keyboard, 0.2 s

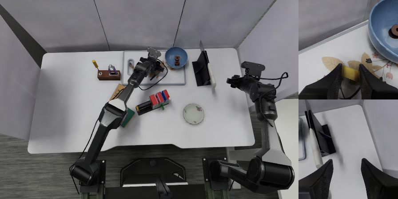R 407 762 331, 10 82 57, 98 0 -18, 45. L 41 961 531, 32 74 59, 88 0 -48, 26. Camera 998, 0 95 30, 100 0 0

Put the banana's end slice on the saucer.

L> r7 x1
